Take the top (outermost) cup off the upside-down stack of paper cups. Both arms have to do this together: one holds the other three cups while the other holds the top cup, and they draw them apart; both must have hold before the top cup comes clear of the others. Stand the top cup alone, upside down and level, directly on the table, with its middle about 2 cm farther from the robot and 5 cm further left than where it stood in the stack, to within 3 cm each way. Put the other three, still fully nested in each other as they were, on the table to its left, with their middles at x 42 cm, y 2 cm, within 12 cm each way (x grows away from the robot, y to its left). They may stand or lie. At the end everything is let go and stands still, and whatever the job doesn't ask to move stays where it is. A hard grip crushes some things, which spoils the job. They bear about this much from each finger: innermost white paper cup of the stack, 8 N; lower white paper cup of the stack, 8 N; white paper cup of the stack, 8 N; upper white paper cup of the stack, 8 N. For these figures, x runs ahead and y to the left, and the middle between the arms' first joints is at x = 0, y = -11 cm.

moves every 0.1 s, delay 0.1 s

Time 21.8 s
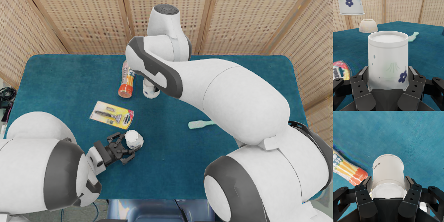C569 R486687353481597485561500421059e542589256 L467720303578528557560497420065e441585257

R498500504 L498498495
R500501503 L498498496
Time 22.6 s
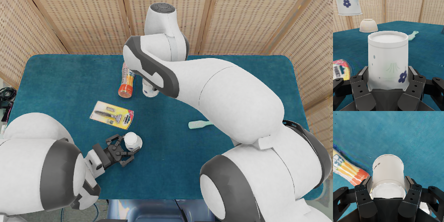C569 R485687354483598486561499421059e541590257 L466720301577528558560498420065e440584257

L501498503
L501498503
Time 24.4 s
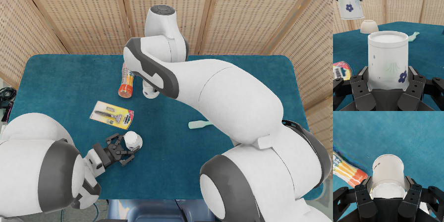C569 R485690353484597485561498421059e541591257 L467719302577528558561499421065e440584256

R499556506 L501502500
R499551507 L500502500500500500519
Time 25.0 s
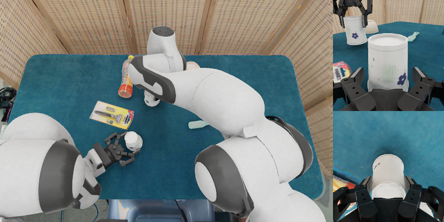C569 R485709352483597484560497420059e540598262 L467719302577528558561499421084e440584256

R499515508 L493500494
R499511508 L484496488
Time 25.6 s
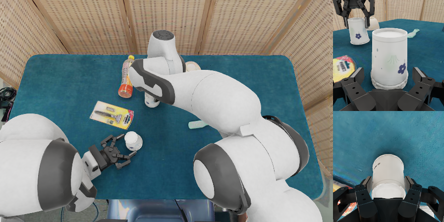C569 R485712353483597484561498421059e540600263 L461720299576531558561498421084e439583256

R499504505501499500526 L475471476503501497500
R499499503500500500525 L482471481503501497500
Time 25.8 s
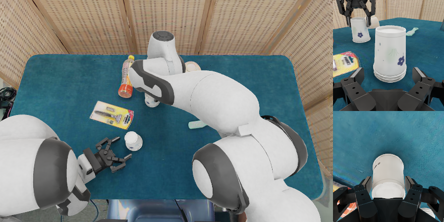C569 R485713353483597485561498421066e539600263 L457719296576531557561498421084e437583255

R500493502500500500512 L488472485504501497500
R501482499 L495476489504501497500
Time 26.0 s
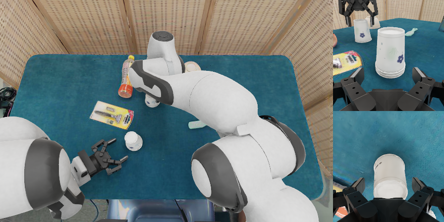C569 R485714354483598486561499421084e539601264 L454718294576531557561497421084e435581254

R502473497 L498480491504501497500
R503458494 L500482492503501498500
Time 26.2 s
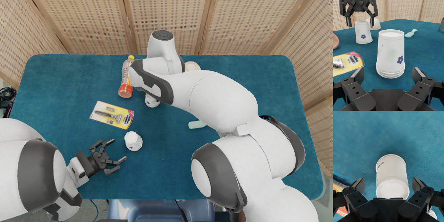C569 R485713355483598486561500421085e539601264 L453716293576531558561498421084e434580253

R504445491 L500484493503501498500
R504445489 L499484493503501498500
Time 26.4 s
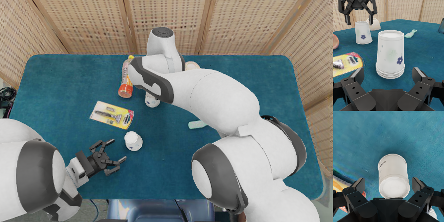C569 R485709356483598487562500421085e539600263 L453716293576531558561498421084e434580253

R503451488 L499484493503501498500
R503467487 L499485494503501498500
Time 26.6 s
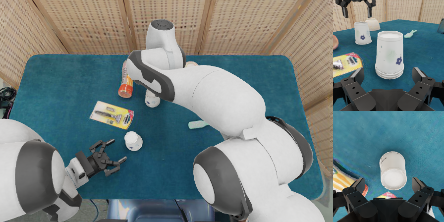C569 R485701356484598487562500422085e539597261 L453715292576530557561498421084e433580252

R502482487497502500500 L498488496
R502492487496502501500 L499493498
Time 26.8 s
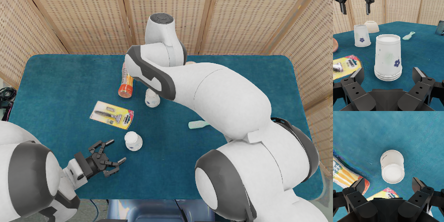C569 R485696356484598488563500422085e540594260 L453713291577529557560498420084e432578251

R501496487496502501500 L500498500
R501496487497502501500
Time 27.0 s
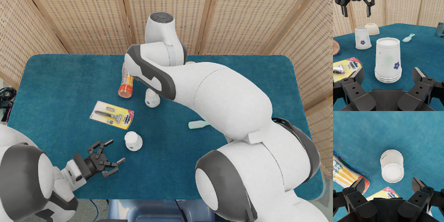C569 R485696356484598488563500422085e540594260 L453712291577527558561499420084e431577250

R501495488497502501500 L501504500e497502503
R501495489497502501500 L501504500e497502503
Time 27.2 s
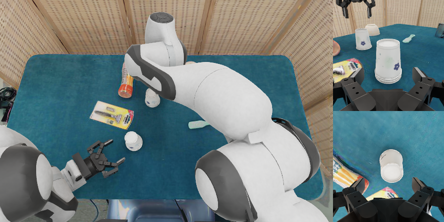C569 R485696356485598487563500422085e540594259 L453711291577527558561499421084e431577249

R501494490498502501500 L500504500
R501493493 L500504501
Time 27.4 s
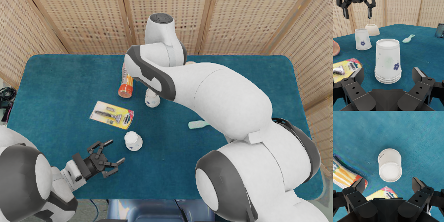C569 R485696354485598486562498422085e540594259 L453711291577527558561499420084e431577249

R501494495 L501504501
R500496498 L501504501
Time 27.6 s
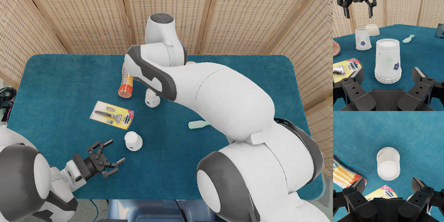C569 R485695353484598485562498421085e540593259 L453711291577527558561499421084e430577250

R500499499 L500504501
R499502501 L499504502
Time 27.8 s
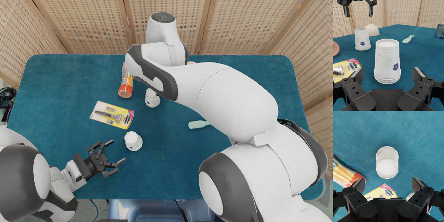C569 R486694353484598485561498421085e541592258 L453711291577527558561499420084e430577250

R499503502 L498504502
R498503502 L499503502
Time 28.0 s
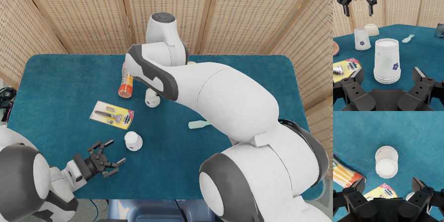C569 R486694352484598485561498421085e541591258 L453711291577527558560499420084e430577250

R498502503 L499503501
R498502503 L500502501
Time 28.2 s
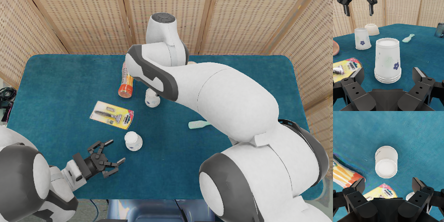C569 R486694352484598485561498421085e541591258 L453712291577527558560499420084e430577250

R498502503
R498502503
R498502503
R498502503
R498502503
R499502502
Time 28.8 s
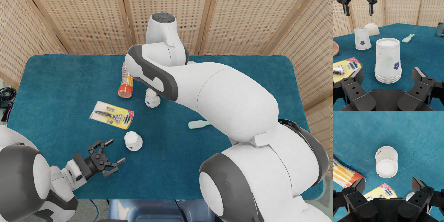C569 R486694352484598485561498421085e541592258 L453712291577528558560499420084e430577250

R499502502
R499501502
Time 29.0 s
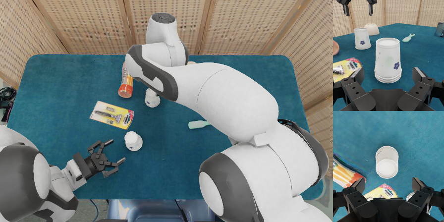C569 R486695353483598485561499421085e541592258 L453712291577528558560499420084e430577250

R499500502
R499500502
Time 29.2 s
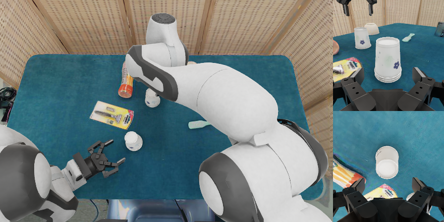C569 R486695353483598485561499421085e541592258 L453712291577528558560499420084e430577250

hold
hold
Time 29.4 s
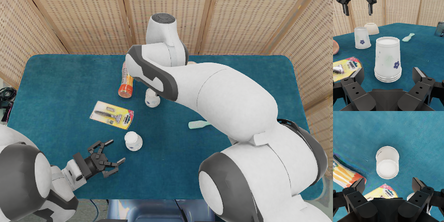C569 R485695353483598486561499421085e541592258 L453712291577528557560499420084e430577250

hold
hold
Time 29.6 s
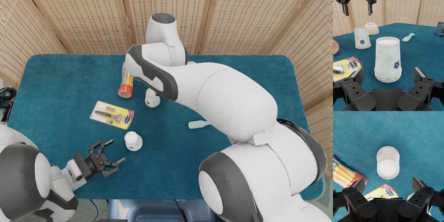C569 R485695353483598486561499421085e541592258 L453712291577528557560499420084e430577250

hold
hold
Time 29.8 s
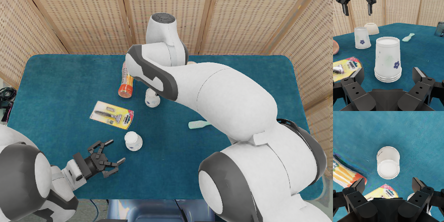C569 R485695353483598486561499421085e541592258 L453712291577528557560499420084e430577250

hold
hold
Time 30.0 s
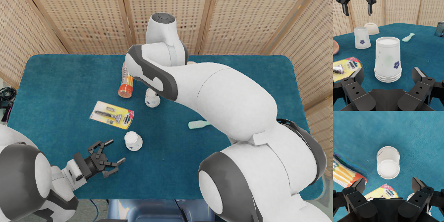C569 R485695353483598486561499421085e541592258 L453712291577528557560499420084e430577250

hold
hold
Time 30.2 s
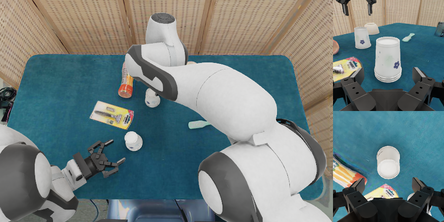C569 R485695353483598486561499421085e541592258 L453712291577528557560499420084e430577250

hold
hold
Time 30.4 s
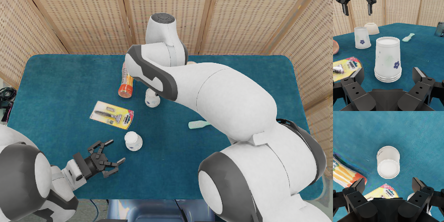C569 R485695353483598486561499421085e541592258 L453712291577528557560499420084e430577250

hold
hold
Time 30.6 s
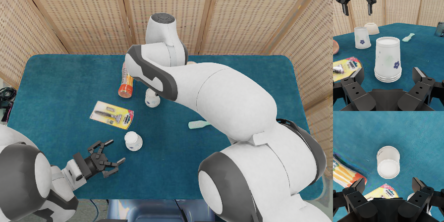C569 R485695353483598486561499421085e541592258 L453712291577528557560499420084e430577250

hold
hold
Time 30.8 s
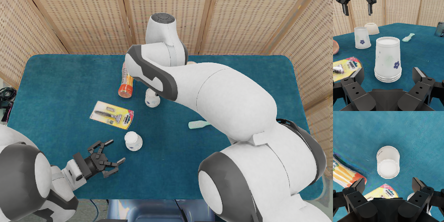C569 R485695353483598486561499421085e541592258 L453712291577528557560499420084e430577250

done
